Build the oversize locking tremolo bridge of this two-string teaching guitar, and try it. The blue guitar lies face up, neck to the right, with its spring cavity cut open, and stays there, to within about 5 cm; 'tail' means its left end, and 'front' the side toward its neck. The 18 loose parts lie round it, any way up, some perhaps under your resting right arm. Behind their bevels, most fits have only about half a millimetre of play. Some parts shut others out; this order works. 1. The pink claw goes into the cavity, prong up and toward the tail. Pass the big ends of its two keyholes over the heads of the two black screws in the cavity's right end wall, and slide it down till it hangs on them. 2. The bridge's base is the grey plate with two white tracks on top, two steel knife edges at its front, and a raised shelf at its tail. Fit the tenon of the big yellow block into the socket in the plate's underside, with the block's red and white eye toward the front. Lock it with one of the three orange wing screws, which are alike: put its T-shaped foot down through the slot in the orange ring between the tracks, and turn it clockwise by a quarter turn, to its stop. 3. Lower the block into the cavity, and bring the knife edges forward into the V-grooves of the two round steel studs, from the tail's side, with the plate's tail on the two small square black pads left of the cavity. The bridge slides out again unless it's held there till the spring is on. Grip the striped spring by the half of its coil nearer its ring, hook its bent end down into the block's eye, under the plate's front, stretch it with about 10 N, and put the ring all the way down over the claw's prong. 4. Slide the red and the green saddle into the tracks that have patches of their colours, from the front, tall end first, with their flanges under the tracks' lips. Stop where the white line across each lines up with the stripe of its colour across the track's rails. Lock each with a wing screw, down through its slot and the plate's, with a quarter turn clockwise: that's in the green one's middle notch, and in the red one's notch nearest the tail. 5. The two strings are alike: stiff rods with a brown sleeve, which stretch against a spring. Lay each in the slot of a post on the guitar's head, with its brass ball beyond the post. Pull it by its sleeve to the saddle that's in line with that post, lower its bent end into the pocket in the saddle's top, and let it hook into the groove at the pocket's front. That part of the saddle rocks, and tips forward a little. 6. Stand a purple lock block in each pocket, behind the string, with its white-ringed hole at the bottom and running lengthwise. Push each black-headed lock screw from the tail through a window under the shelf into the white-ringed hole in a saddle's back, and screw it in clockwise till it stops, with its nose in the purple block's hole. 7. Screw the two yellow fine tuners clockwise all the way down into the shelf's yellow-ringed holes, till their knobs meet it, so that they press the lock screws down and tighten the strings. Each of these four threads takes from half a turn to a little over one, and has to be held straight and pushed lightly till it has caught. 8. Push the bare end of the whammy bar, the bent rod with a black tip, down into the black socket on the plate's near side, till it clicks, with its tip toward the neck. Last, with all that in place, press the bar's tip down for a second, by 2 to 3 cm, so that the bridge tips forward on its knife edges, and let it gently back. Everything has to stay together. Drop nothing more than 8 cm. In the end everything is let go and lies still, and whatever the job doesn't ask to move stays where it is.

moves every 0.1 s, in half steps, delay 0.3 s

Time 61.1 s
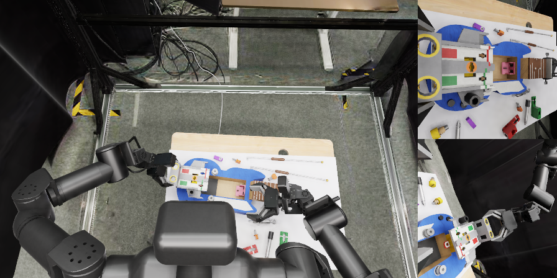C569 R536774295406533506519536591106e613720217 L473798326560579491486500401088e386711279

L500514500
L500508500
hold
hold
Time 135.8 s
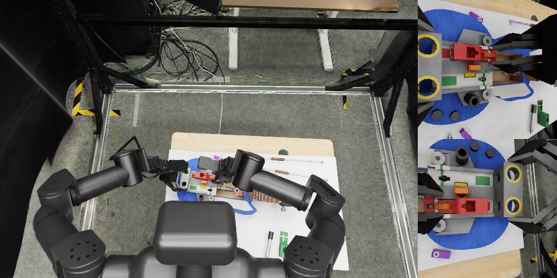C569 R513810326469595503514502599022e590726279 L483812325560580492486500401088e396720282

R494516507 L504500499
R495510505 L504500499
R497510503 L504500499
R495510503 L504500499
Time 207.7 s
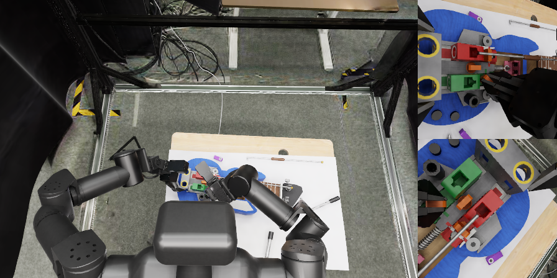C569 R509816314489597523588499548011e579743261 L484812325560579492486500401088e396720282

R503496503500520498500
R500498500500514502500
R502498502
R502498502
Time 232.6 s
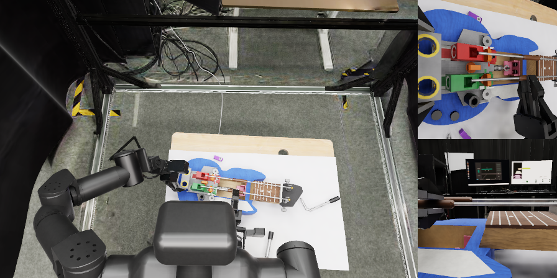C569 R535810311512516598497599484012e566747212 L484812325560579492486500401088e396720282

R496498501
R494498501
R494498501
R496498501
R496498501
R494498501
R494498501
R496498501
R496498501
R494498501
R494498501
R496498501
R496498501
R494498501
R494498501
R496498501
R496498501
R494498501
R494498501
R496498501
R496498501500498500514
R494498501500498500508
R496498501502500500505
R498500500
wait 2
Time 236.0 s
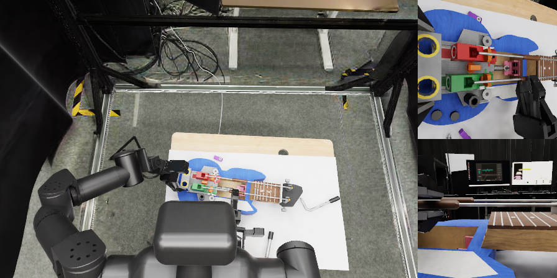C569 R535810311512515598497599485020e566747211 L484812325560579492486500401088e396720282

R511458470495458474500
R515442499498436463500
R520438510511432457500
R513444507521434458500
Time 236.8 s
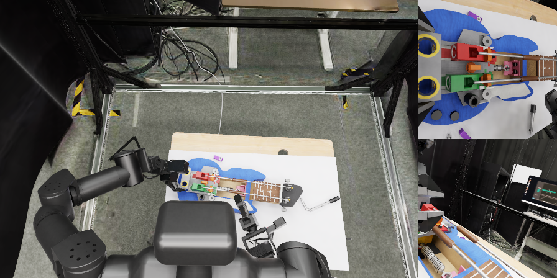C569 R535794303460512591539592504020e601732215 L484812325560579492486500401088e396720282

R462542439530478447520e471520482
R461556434522488447505
R450566426513492450500
R448574426507496450500
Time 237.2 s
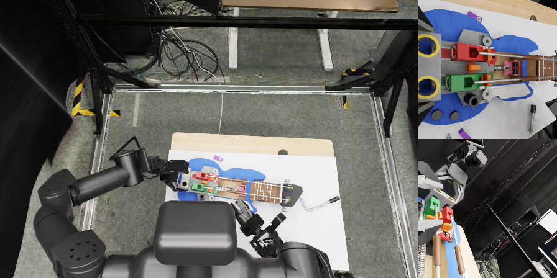C569 R530795295438510578566559546048e603731218 L484812325560579492486500401088e396720282

R445578423500500453500
R447576423498502454500
R445576423493504458500
R445576425490508459500e441516452
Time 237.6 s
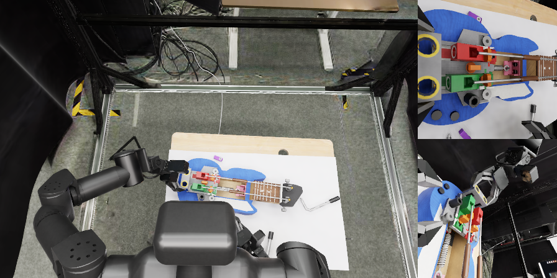C569 R519810280442528577581527552049e596735213 L484812325560579492486500401088e396720282

R454558439493506468500e443512459
R467542454492506478500
R487522477496504489500
R494504490
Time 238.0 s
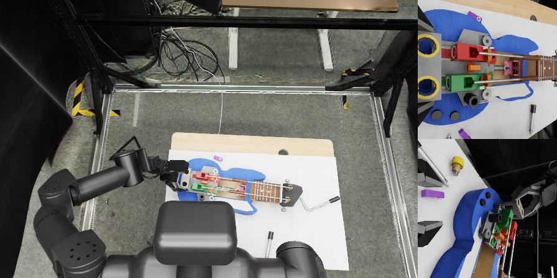C569 R508825266456546577588503548049e587738207 L484812325560579492486500401088e396720282

R501500496
hold
hold
hold
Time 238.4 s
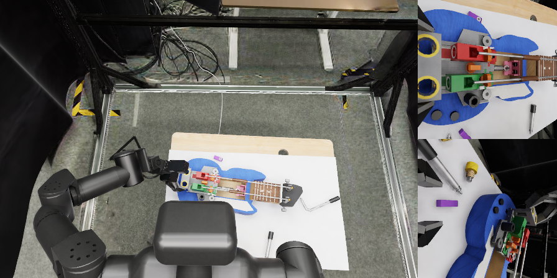C569 R507828263460550577589500546049e582740205 L484812325560579492486500401088e396720282

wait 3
R494512507500500500493
R490524516500500498493
R486528528500500498483
R485526530500500500486
R488522528500500500491
R491518525
R494508517
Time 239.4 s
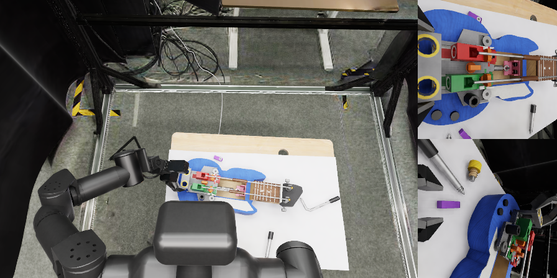C569 R505833266460551576588499547032e578742207 L484812325560579492486500401088e396720282

R495506515
R495508515
R494508517
R494506517
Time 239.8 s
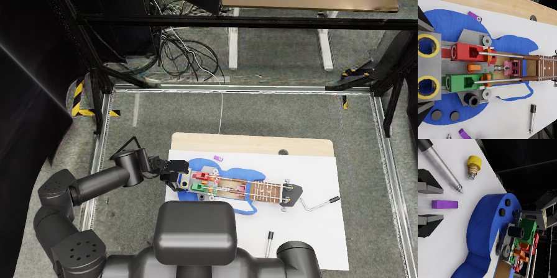C569 R503835269460551576588499547030e575744209 L484812325560579492486500401088e396720282

R492506517
R495506515
R497504512502500500470
R498502508502500500470
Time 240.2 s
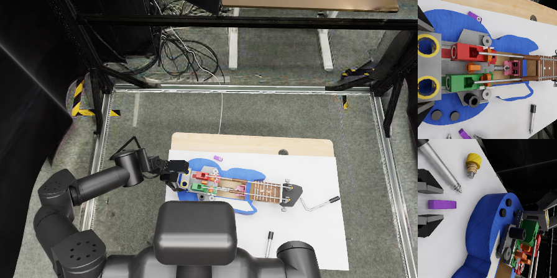C569 R502837271460551576588499547030e574745210 L484812325560579492486500401088e396720282

R499500506500500500482
R499500504500500500487
R501500504500500500487
R502502502500500500487
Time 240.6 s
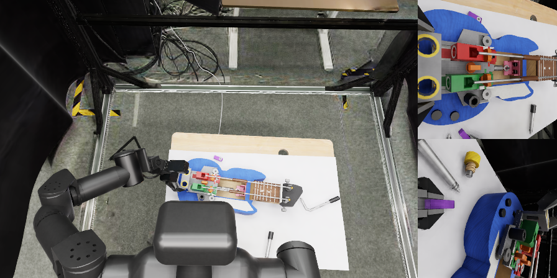C569 R501837272460550577588499547014e572745211 L484812325560579492486500401088e396720282

hold
hold
hold
hold
hold
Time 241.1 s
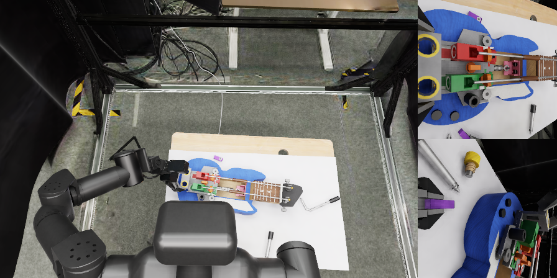C569 R501837272460550577588499547014e574745211 L484812325560579492486500401088e396720282

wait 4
R502480500
R502460500
R506420511496494530490
R510392521490488555490
R522390541478488555490
R514394550463488549490
R503404562454490531490e590452538
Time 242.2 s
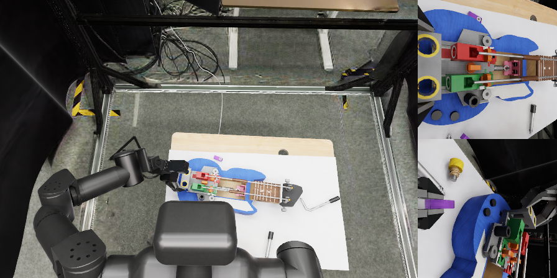C569 R502823275447544573585519550014e584740211 L484812325560579492486500401088e396720282

R498418567450492514490e571462552
R494430566448496503490
R494444566450496493490
R490456565454496486490
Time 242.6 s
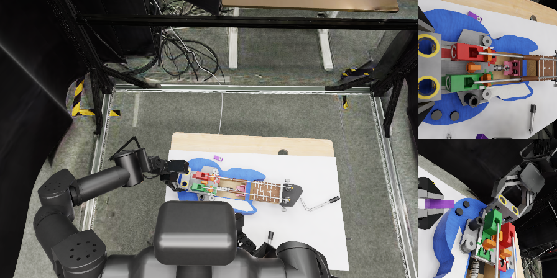C569 R504809284433551554574553542014e600733217 L484812325560579492486500401088e396720282

R491464570457496483490
R487468569455498480490
R489476569454500474490
R483480568455498472490e414532616
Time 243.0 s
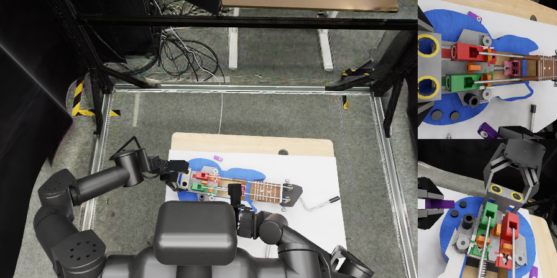C569 R503801294438575522579560516014e601734236 L484812325560579492486500401088e396720282

R482486564453498470490e410516624
R481490561452498467490
R483496560453498463490
R481496559452498459490
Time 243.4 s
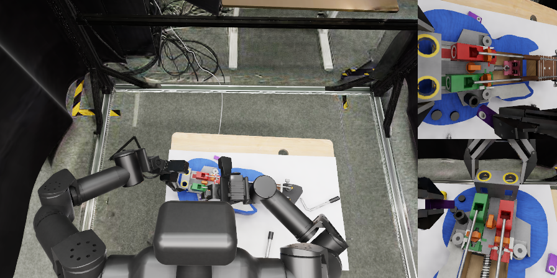C569 R501798305457589489590543496014e586739259 L484812325560579492486500401088e396720282

R482498555450496458490e394396661
R497510544477496473490
R513522534503498484490
R506518501
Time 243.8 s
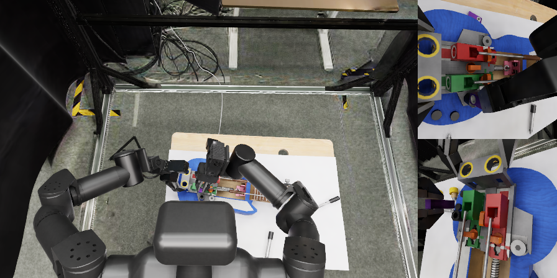C569 R496798312479585451598516485014e569733282 L484812325560579492486500401088e396720282

R498506498e496492507
R498502498e500490508
R506502501
R506504499
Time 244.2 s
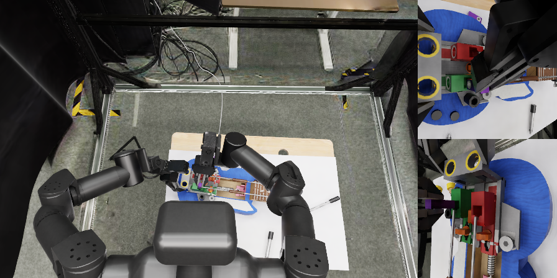C569 R497800317484586452599510486014e562726292 L484812325560579492486500401088e396720282

hold
hold
hold
hold
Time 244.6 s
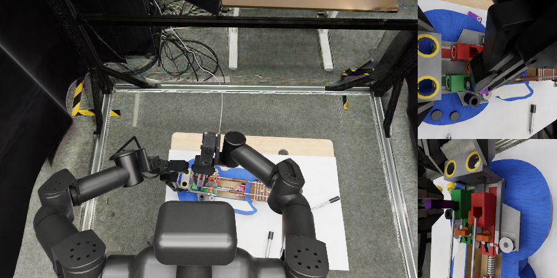C569 R498800317485586452599509486014e562725293 L484812325560579492486500401088e396720282

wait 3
R500504500
R502506502504500499490
hold
Re507492506
R500508498e500490508
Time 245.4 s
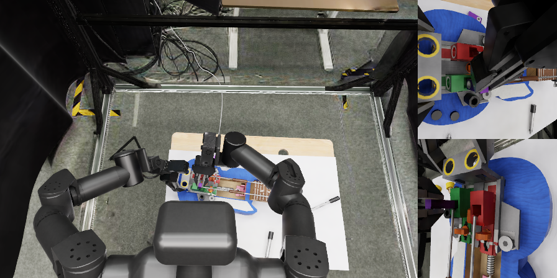C569 R498801317486587453599509486014e563724293 L484812325560579492486500401088e396720282

R502510502
R500508502
R500510500
R500512500
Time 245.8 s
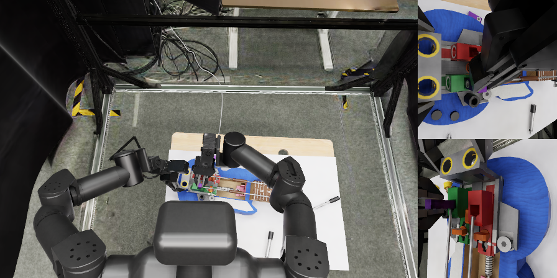C569 R498802317485587454599509486014e563724294 L484812325560579492486500401088e396720282

R500508500
R498510500
R498514500e488492508
R500510500e492492507
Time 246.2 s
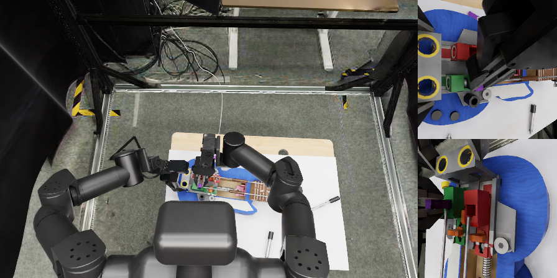C569 R498804317485588454599509486014e561724294 L484812325560579492486500401088e396720282

R502508500
R500512500
R500510500
R500504500
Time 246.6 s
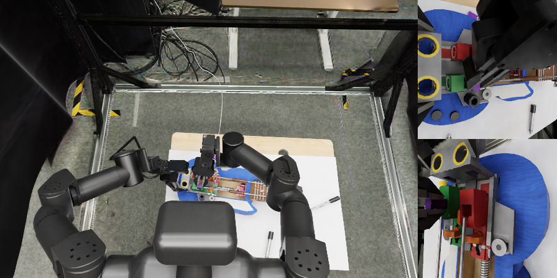C569 R498806317485587454599509486014e559723295 L484812325560579492486500401088e396720282

hold
hold
hold
R500500500500500500514
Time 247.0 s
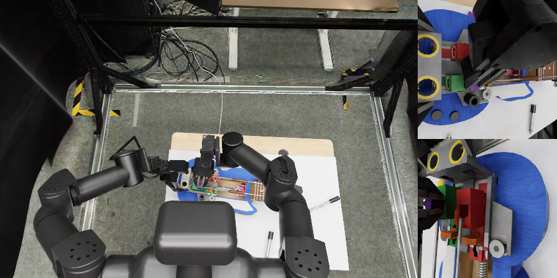C569 R497807317486587454599509486014e558723295 L484812325560579492486500401088e396720282

R500500500500500500507
hold
hold
hold
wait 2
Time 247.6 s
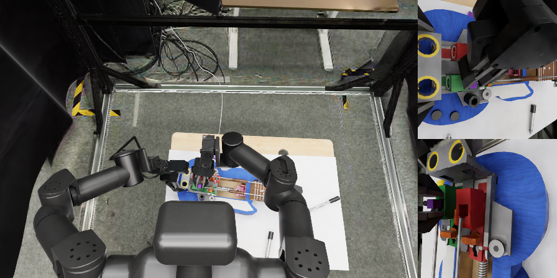C569 R498807317486588454599509487021e559723295 L484812325560579492486500401088e396720282

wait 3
R503484507
R505468515
R522464541512494503500
R536468561522488503500
R557496576536478504500
R568522582548470506500
R570530574544466503500
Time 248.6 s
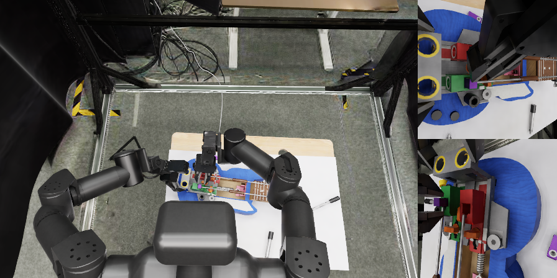C569 R502802324487590459599511492021e562720297 L484812325560579492486500401088e396720282

R561528566540464504500
R551526560536462504517
R550528554534462503517
R539530547532456505524
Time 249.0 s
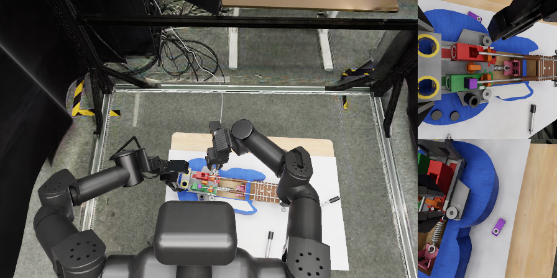C569 R514808339489599488597513521021e568715299 L484812325560579492486500401088e396720282

R537534545532452505515
R527536536529446506509
R521540527525440507500
R507542516523436509500
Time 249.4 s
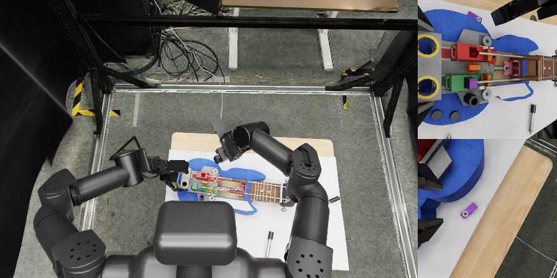C569 R523815351485598509584508553048e574713299 L484812325560579492486500401088e396720282

R498544508518436510500e507518487
R497536497512450509500e499522485
R494530490506466510500
R495516493501482504500
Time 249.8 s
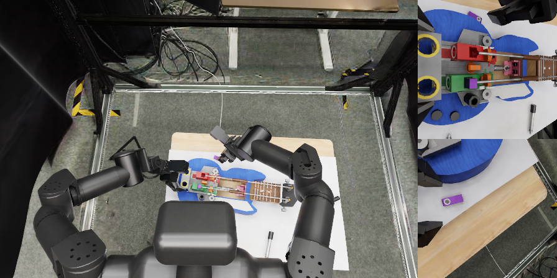C569 R523823356471594516550500587049e577713298 L484812325560579492486500401088e396720282

R501508496
R497502497
hold
hold
